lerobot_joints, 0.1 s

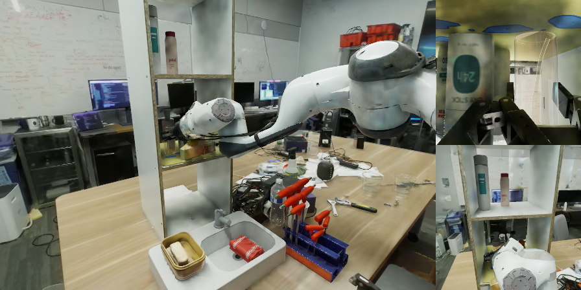R joints -41 67 66 -83 -136 158 81, 873 112 379, 91 11 -41, -13 99 -1, 44. Camera 73 432 596, 79 -55 -28, -57 -82 0
{"j1.pos": -41.2, "j2.pos": 66.7, "j3.pos": 65.9, "j4.pos": -82.6, "j5.pos": -135.8, "j6.pos": 157.6, "j7.pos": 81.3, "grip.pos": 54}

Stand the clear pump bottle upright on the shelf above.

{"j1.pos": -40.8, "j2.pos": 67.3, "j3.pos": 65.2, "j4.pos": -82.1, "j5.pos": -133.7, "j6.pos": 157.9, "j7.pos": 79.9, "grip.pos": 4}
